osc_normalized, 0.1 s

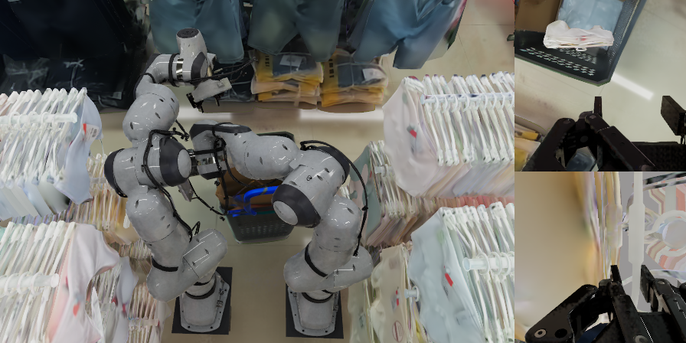R 297 419 926, -20 98 -6, -1 6 100, 24. L 629 208 869, -5 -8 -100, -48 88 -4, 63. Camera -260 -13 1983, 48 2 -88, 3 -100 -1

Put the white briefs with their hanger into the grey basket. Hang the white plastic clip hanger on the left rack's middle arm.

[-0.001, 0.021, -0.002, 0.000, 0.000, 0.000, 1.00, 0.000, 0.000, 0.000, 0.000, 0.000, 0.000, -0.43]
